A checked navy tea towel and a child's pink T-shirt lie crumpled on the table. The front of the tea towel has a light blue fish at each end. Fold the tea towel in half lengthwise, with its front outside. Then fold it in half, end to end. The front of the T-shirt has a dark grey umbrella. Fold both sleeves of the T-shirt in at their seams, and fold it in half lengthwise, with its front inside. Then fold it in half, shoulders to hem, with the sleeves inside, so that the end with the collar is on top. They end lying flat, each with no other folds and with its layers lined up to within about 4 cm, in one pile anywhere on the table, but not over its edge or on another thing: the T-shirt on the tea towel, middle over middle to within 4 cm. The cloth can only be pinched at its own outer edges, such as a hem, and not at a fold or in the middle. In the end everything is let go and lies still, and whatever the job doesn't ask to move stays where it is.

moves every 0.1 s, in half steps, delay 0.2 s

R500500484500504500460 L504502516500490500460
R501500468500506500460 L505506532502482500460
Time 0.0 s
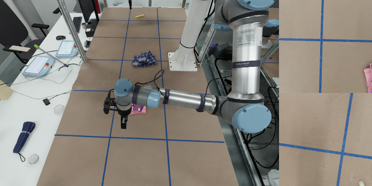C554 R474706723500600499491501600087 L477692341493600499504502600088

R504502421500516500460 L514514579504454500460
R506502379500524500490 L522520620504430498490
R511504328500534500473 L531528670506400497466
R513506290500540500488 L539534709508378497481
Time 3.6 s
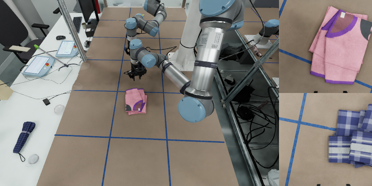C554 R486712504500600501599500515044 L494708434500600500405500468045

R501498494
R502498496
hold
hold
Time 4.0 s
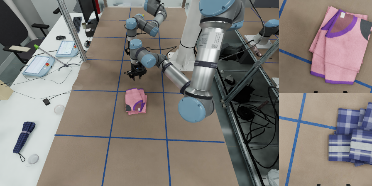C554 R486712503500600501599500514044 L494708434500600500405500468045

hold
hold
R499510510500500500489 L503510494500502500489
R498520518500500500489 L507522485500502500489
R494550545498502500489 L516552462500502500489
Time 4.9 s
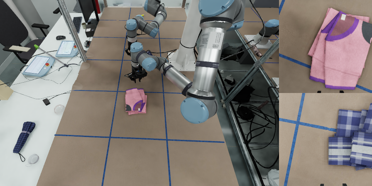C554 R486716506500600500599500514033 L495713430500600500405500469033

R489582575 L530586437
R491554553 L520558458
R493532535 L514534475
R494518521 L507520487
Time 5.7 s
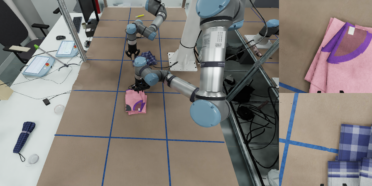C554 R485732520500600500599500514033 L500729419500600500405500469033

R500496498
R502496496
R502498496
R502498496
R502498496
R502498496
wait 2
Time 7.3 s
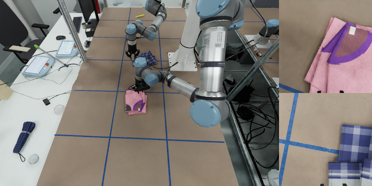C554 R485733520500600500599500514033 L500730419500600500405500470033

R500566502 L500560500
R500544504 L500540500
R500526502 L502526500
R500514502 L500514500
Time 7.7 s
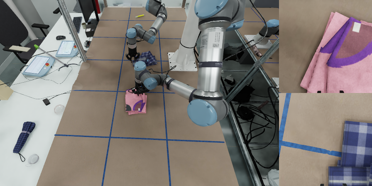C554 R485742520500600500599500514033 L500738419500600500405500470033

R498508502 L502508500
R498504502 L500504500
hold
hold
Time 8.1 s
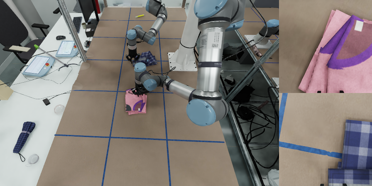C554 R485744520500600500599500514033 L500740419500600500405500470033

hold
hold
R500500500502502500467 L500500500500502500467
R500500500502502500467 L500500500500502500467
R500500500500502500467 L500500500500502500467
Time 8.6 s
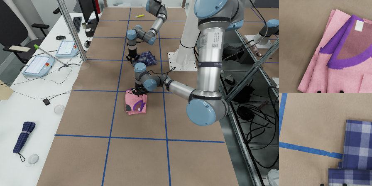C554 R485744520500600500599500514033 L500741419500600500405500470033

hold
R500498500500500500483 L500500500500500500477
R500498500500500500488 L500500500500500500489
R500498500500500500488 L500500500500500500489
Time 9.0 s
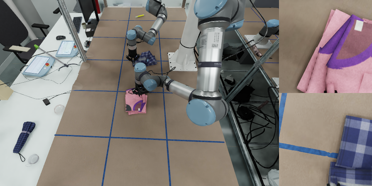C554 R485745520500600500599500513012 L500741419500600500405500470012

R500498500500500500488 L500500500500500500489
hold
hold
hold
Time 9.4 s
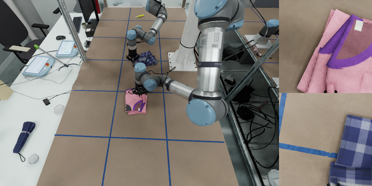C554 R485744520500600500599500513012 L500741419500600500404500470012

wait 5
R500494500 L500492500
R500486500 L500484498
R500460500498500502490 L500460498
R498438500496500502490 L500436496
R496394500494500505490 L495396488
R496360500493500507490 L492362483
R491314495490500503490 L487320471500498502490
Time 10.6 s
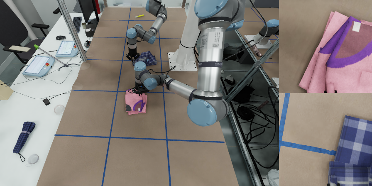C554 R485740519499600499599501513012 L500737419500600500404500470012

R489280491490500499490 L484286459499498506490
R482248484493494487490 L476256442497502514490
R477222472494490477490 L471236429496508520490
R468204461498478462490 L466224415495520529490
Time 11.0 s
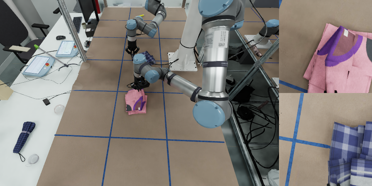C554 R484720519498600496599502513012 L498717416499600500405499470012

R461196452503468451490 L463218405494532537490
R452196440511448451490 L460220397494552537490
R443198431516434456490 L457224392496570537490
R432204420516416474490 L457236390497590530490
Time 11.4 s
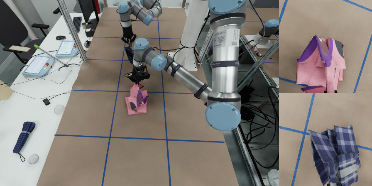C554 R480687515512599496597489521012 L494685407488599498403488477012

R425210413515404488490 L457244390498604524490
R414220404511394511490 L460264395499612514490
R432288426507416513490 L470314419499592508490
R426294421505412528490 L470324419498594502490
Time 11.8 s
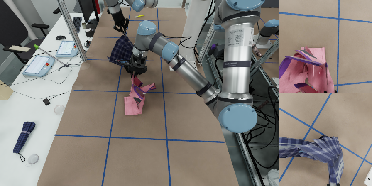C554 R471652505524597509583475549011 L488654394476597503403476510012

R446356443502436522490 L476358436500578500490
R431354428495428531490 L473360432498582496490
R446394445494446525490 L479386446498566496490
R428378427489432531490 L474380436495574494490
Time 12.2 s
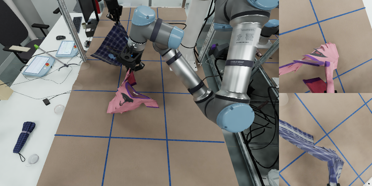C554 R463628496511598517563480575011 L485634384477597511414475544012

R446408443490448525490 L481402448498560496490
R428404425483436532490 L475398434491576493490
R415400408473424537490 L470394421485588491490
R403412395464416540490 L467402411479598488490
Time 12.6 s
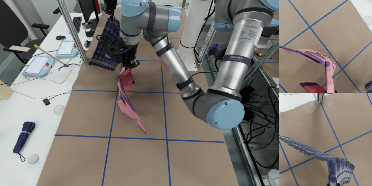C554 R455615488496599514543489590011 L482621377484598515430478568012

R398422387456410543490 L465412405473604487490
R409442396456418539490 L469432413473594487490
R419462410457428532490 L472450420473584487490
R439476432466444525490 L480468438479564490490
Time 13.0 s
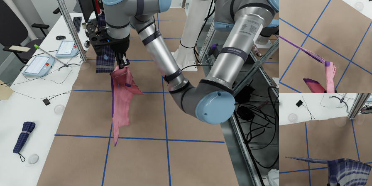C554 R445604476478598496512506599011 L477610367493599511460487591012

R455484450474458519490 L483480453483546492490
R471492471483474512490 L489488469489530495490
R482496484491484507490 L494492482494516497490
R489500493494492503490 L497494490496510500490
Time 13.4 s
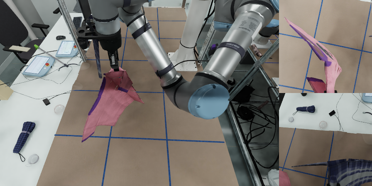C554 R437600467471592475485521597011 L474605359500600503488497599012

R494500497 L499496494
R494502501 L500496496
R496504502 L500496498
R496504502
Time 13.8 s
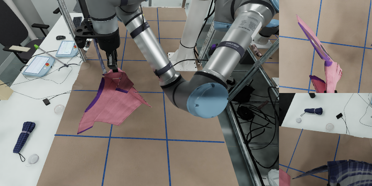C554 R435599465471591471480524595011 L474605357501600501493500600012

R498504502
hold
hold
hold
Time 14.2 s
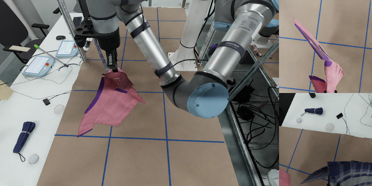C554 R435600465471591470480525595011 L474604357500600500494500600012

hold
hold
hold
hold
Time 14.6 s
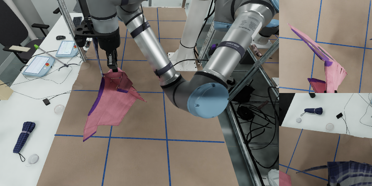C554 R435600465471591470480524595011 L474604357500600500494500600012

hold
hold
hold
hold
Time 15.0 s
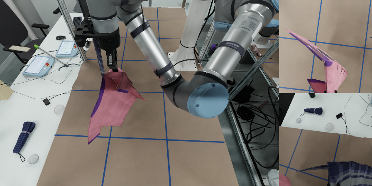C554 R435600465471591470480524595011 L474604357500600500494500600012

hold
hold
hold
hold
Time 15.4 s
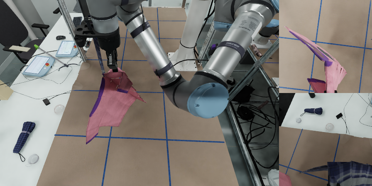C554 R435600465471591470480524595011 L474604357500600500494500600012

hold
hold
hold
hold
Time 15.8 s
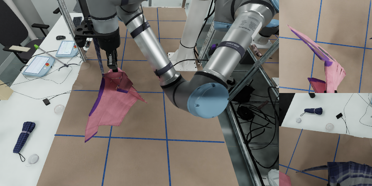C554 R435600465471591470480524595011 L474604357500600500494500600012

hold
hold
hold
hold
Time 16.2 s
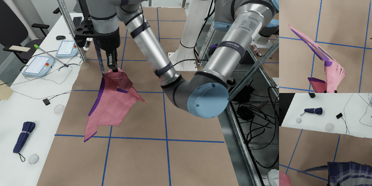C554 R435600465471591470480524595011 L474604357500600500494500600012

hold
hold
hold
hold
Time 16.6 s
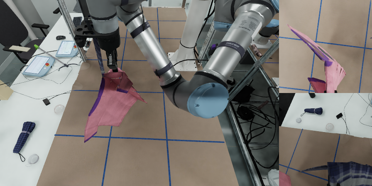C554 R435600465471591470480524595011 L474604357500600500494500600012

hold
hold
hold
hold
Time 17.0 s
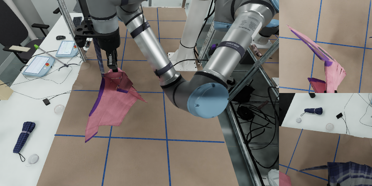C554 R435600465471591470480524595011 L474604357500600500494500600012

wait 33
R500500500502496502490
R500500500502492502490
R500502500506482503490
R500506502509472505490
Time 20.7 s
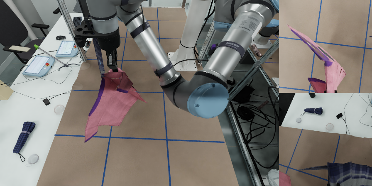C554 R435600465471591470479524595011 L474604357500600500494500600012

R502508502513458507490
R500510504515448509490
R500512504517438510490
R501512506519432512490
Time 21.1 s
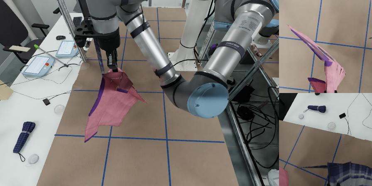C554 R435601465472592471469520593011 L474604357500600500494500600012

R501514506521428514490
R501514506521428514490
R503528512519432512490
R508542517517438510490
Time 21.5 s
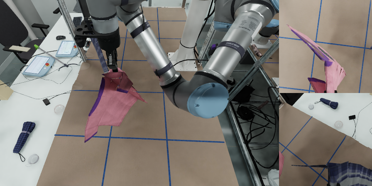C554 R436603465476593471444511582011 L474604357500600500494500600012

R519568530515452509490
R530598543511462507490
R554630561508476503490
R572650575504486504490
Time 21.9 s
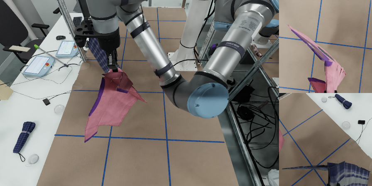C554 R437607467479594472424503565011 L474604357500600500494500600012

R594666599504490502490
R612674618502494500490
R626678640504492498490
R636680655506490497490
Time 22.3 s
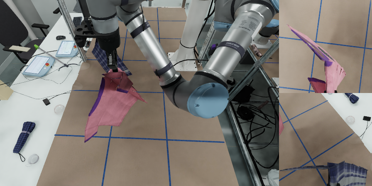C554 R444623475480594472419500558011 L474604357500600500494500600012

R644682673508486495490
R647684685510482495490
R650684694511476493490
R652684698511472493490
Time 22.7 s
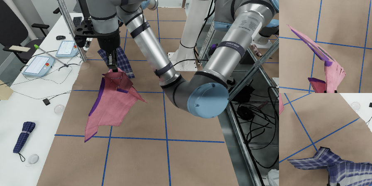C554 R460644492482595474416500555011 L474604357500600500494500600012

R653684702515466492490
R653684702517462492490
R652682700519456492490
R650682700521452492490
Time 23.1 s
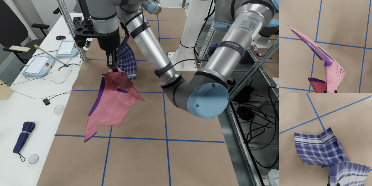C554 R478667515488596477411500545011 L474604357500600500494500600012

R646680693522452494490
R641678687522452494490
R632676674520454496490
R625672665520458496490
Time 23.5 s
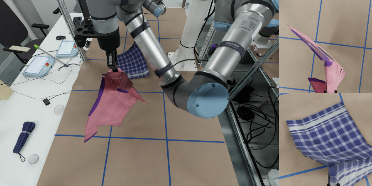C554 R495689539495598483404499527011 L474604357500600500494500600012

R618672655518460498490
R613670650518462498490
R609666644516464498490
R606662640516466498490
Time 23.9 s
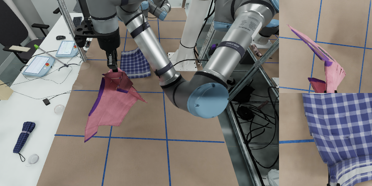C554 R510710559499600491400499509011 L474604357500600500494500600012

R597650629514472499490
R590638620512476501490
R574614599508482501490
R560596582506488499490
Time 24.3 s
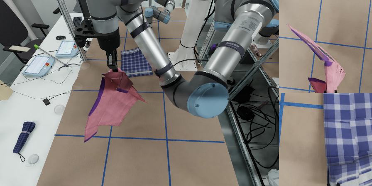C554 R523729575500600497400500495011 L474604357500600500494500600012

R542570560504492500490
R530548543
R519530528
R512518517
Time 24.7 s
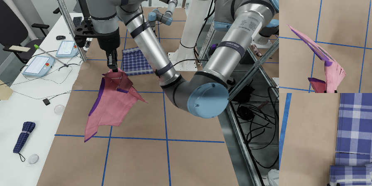C554 R530741585500600500401500489011 L474604357500600500494500600012

R505510512
R503506508
R501504506
hold
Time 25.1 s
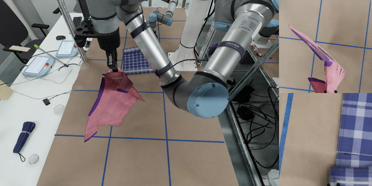C554 R532743587500600500401500488011 L474604357500600500494500600012

hold
hold
hold
hold
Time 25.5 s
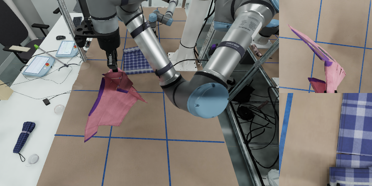C554 R532744588500600500401500488011 L474604357500600500494500600012

R500498498500500500532
R500498498500500500532
R500498498500500500532
R500498498500500500532
R500498498500500500520
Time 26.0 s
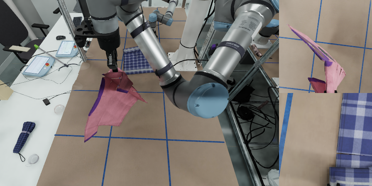C554 R532744588500600501401500488017 L474604357500600500494500600012

R500500498500500500505
hold
hold
hold
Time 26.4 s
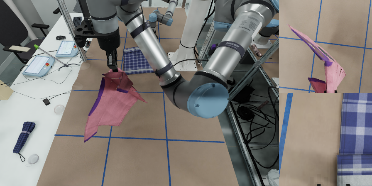C554 R532744588500600501401500488043 L474604357500600500494500600012

hold
hold
hold
hold
